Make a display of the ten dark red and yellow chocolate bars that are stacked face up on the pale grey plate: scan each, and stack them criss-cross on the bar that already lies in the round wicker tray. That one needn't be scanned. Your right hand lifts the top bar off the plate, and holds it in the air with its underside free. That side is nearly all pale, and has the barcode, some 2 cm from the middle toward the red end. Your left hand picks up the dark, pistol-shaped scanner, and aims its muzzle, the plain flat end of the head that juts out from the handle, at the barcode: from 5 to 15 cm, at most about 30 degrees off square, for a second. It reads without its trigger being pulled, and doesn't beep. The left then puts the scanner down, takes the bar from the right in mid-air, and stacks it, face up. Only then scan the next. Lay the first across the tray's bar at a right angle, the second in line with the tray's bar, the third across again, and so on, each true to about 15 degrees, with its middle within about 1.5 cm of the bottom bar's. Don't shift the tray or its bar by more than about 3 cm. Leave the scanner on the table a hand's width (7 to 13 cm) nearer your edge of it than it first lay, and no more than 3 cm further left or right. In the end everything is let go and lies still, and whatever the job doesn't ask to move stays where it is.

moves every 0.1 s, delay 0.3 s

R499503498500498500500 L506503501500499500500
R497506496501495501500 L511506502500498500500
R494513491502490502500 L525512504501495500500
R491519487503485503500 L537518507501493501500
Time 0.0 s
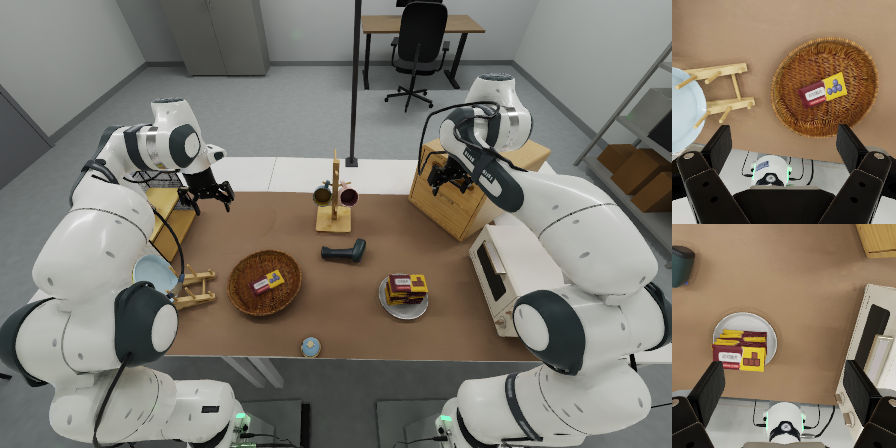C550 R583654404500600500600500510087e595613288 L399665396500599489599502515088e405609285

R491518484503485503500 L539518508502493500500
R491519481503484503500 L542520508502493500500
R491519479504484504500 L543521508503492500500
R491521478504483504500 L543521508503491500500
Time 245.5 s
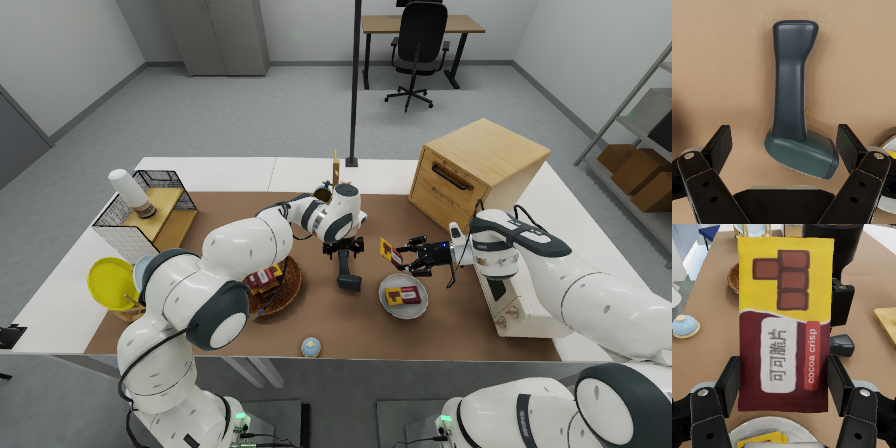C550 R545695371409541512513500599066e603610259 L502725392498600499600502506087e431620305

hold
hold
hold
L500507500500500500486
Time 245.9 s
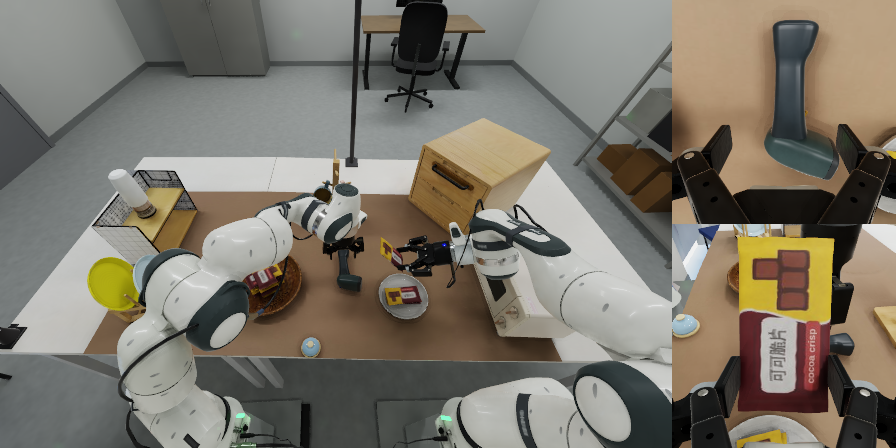C550 R545696372409541512513500599066e603610259 L502725392498600499600502506087e431621305

L501515500500500500486
L502529500500500500487
L504541501
L506544501501501499500
L506547501
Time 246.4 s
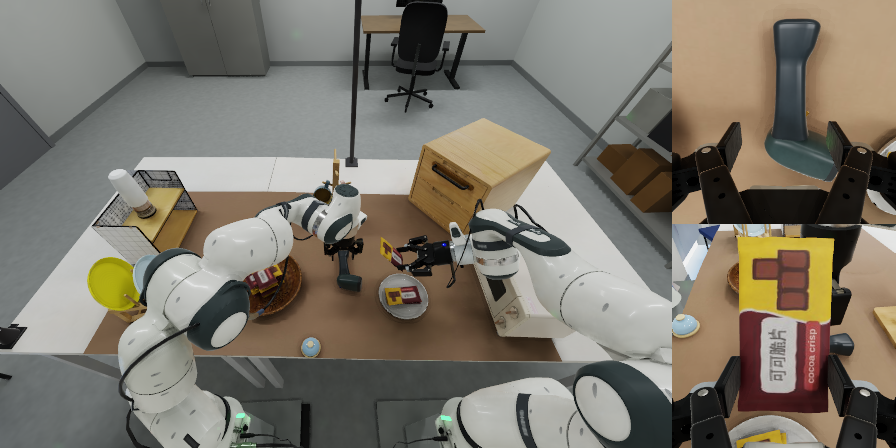C550 R545696372409541512513500599066e603610259 L501727392497600498600503506074e432622306

L506548501
L505538501
L504524501502500499460
L503511502502500499460
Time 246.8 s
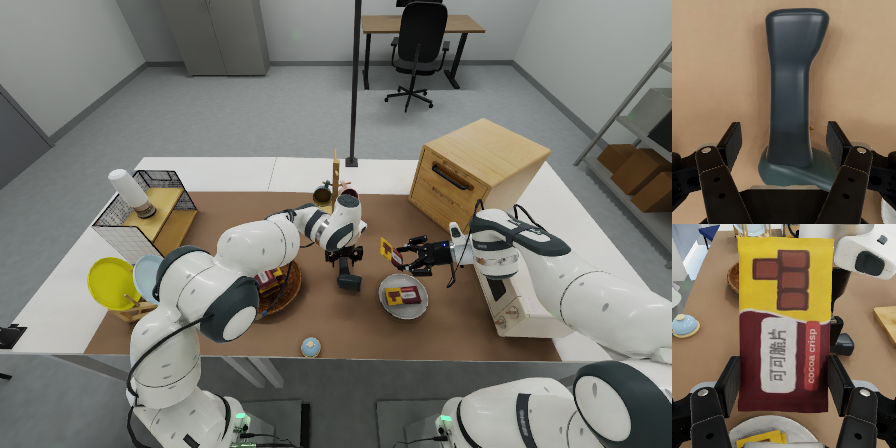C550 R545696372409541512513500599066e603610259 L502742392497600497600503504074e434625310

L503502502502499498460
L503498502502499498460
L503498502502499498460
L503498502502499498460
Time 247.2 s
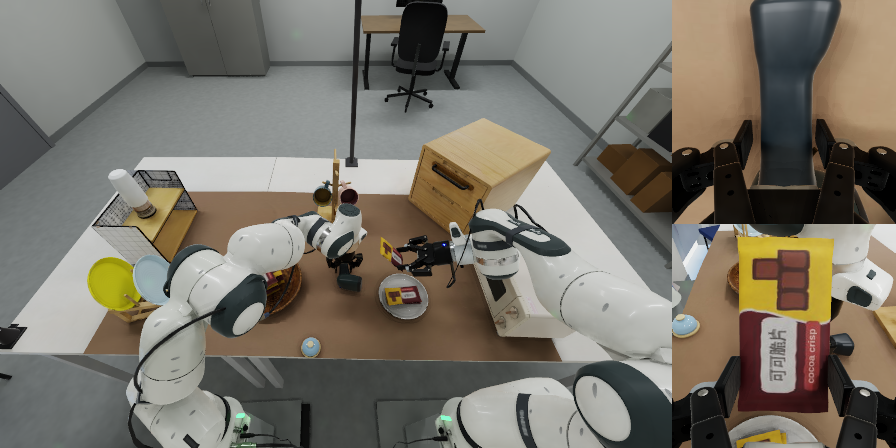C550 R545696372409541512513500599066e603610259 L502747391496600497600504504043e436627312

L502498501502499498460
hold
hold
L499499498
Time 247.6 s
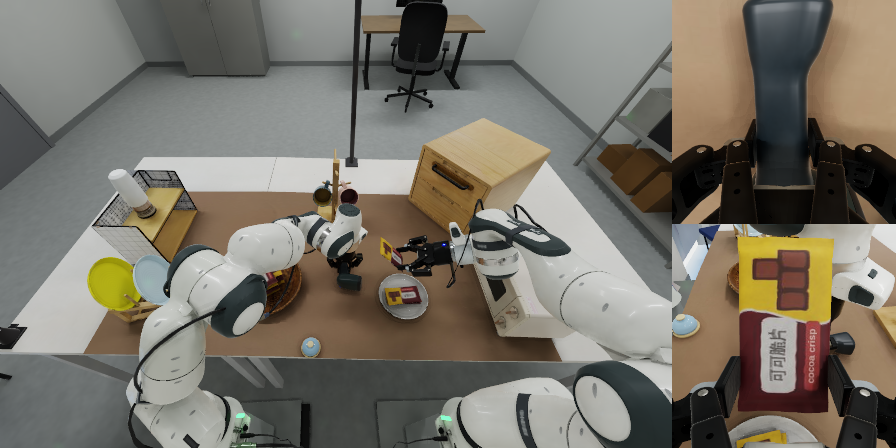C550 R545696372409541512513500599066e603610259 L503747392497600498600503504043e436627312

L499499497
L500488498499500498490
L502478499499500496490
L507470501497500490490
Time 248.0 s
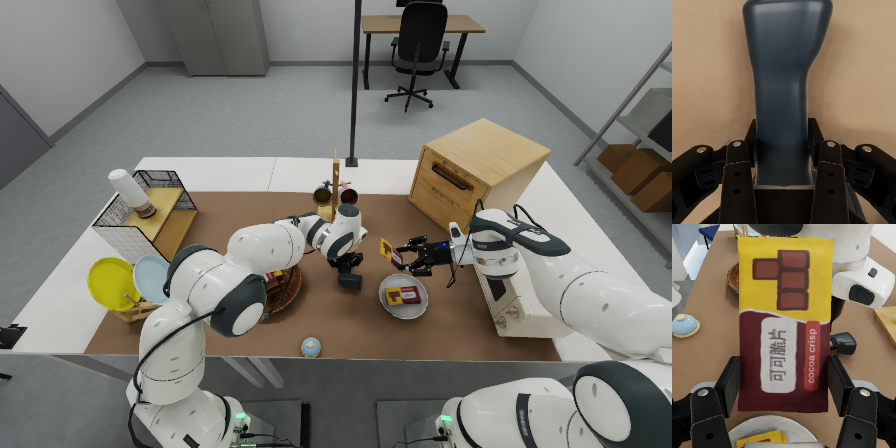C550 R545696372409541512513500599066e603610259 L503747392498600499600502505043e436627312

L511465501494500484490
L514465502492501479490
L515467504492502477490
L517469504492503475490
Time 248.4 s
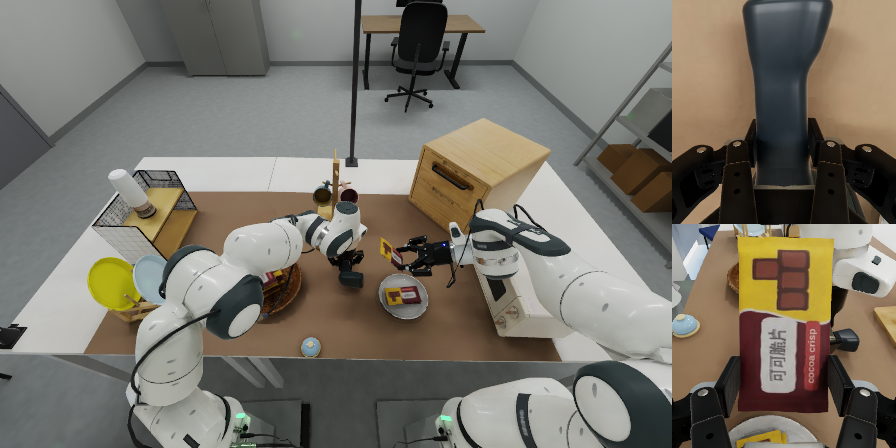C550 R545696372409541512513500599066e603610259 L506741393505600498600495507043e434625311

L519470504492503474490
L521470504493503474490
L521471505494503475490
L518475504495503480490
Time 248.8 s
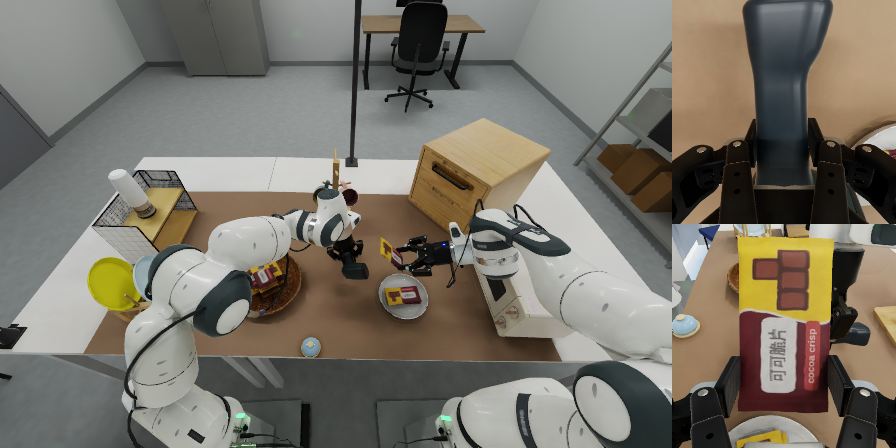C550 R545696372409541512513501599066e603610259 L510732394527596490596473510043e429623311

L515479503496503484490
L512484501497504489490
L510487500498504493490
L508489499498504495490
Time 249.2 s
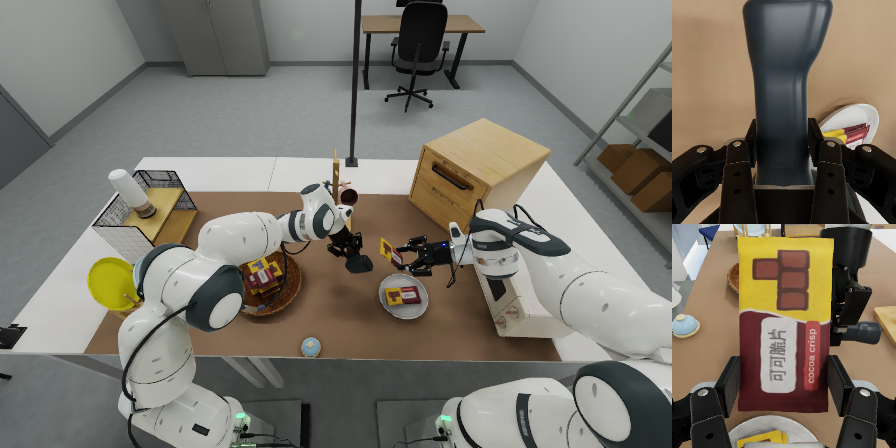C550 R545696372409541512513501599066e603610259 L514727396545588486589456513043e426623312

L507490499498504495490
L507490500498504495490
L506490500498504495490
L505492501499503496490
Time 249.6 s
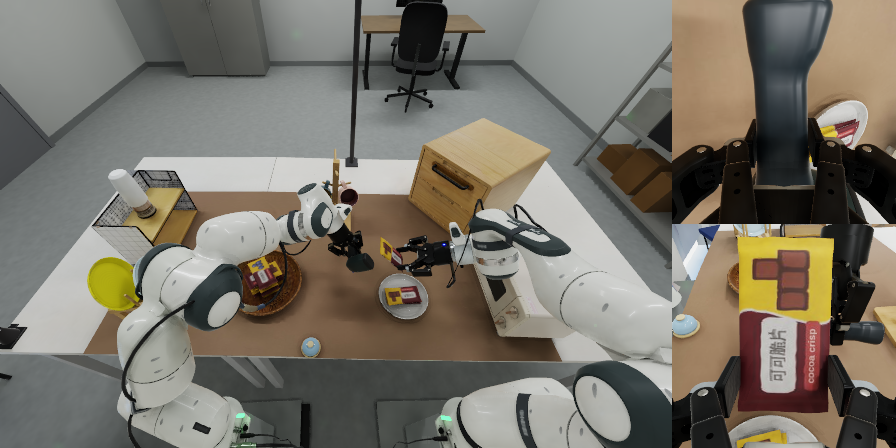C550 R545696372409541512513501599066e603610259 L515726395547587486588454513043e425623312

L503495502499502498490
L503499501
L502501501
L502503501
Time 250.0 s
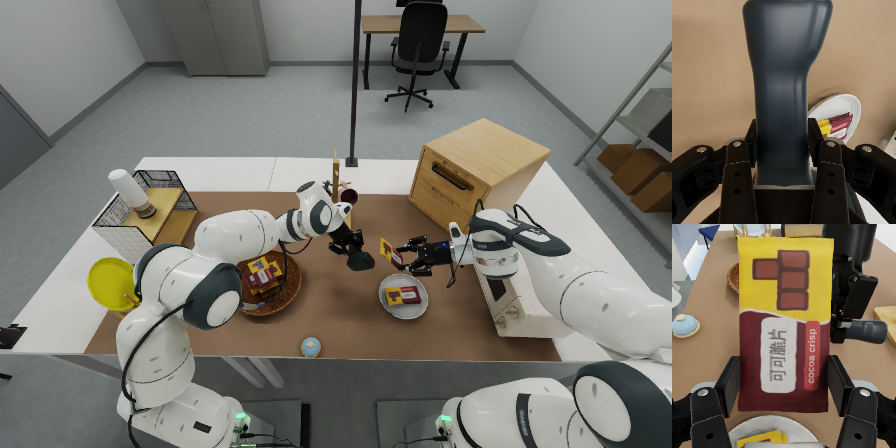C550 R545696372409541512513501599066e603610259 L516723395550585483587451511043e424623312

L501504501
L501503501
hold
hold
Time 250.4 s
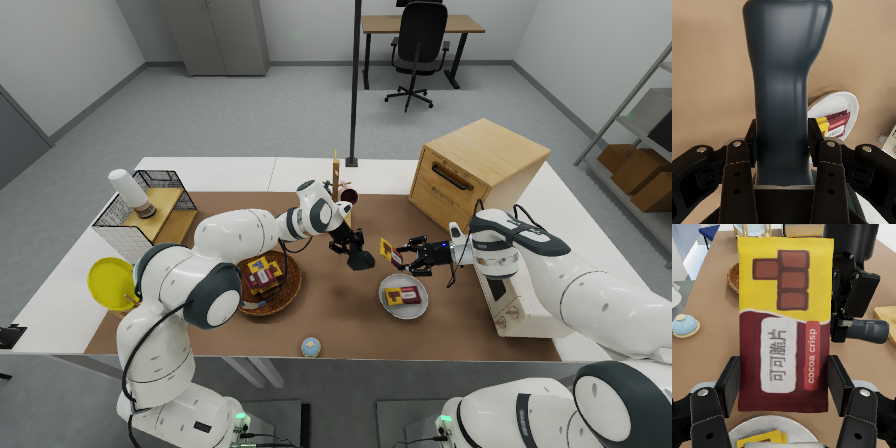C550 R545696372409541512513501599066e603610259 L516723395550585482587451511043e424623313

hold
hold
hold
hold
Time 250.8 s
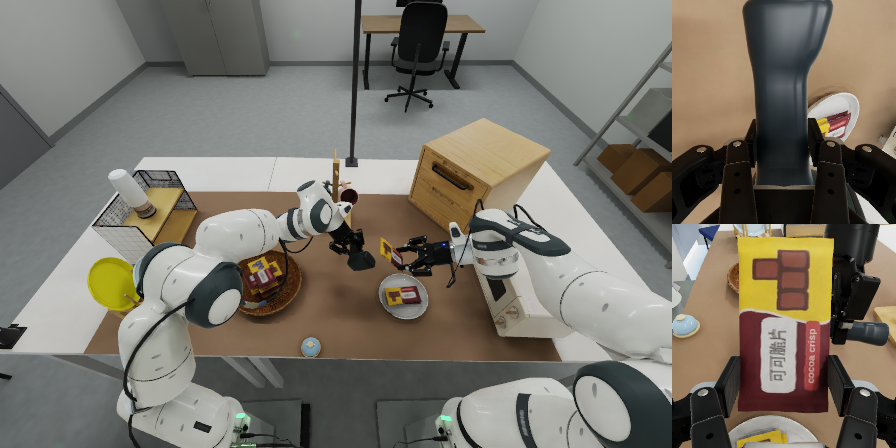C550 R545696372409541512513500599066e603610259 L516723395550585482587451510043e425623313

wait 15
L497503499501500503490
L495506499502500505490
L490513498504500512490
L485520498505499518490
L482525497507498523490
L480527497508498525490
L479529497508498526490
L478529498508498526490
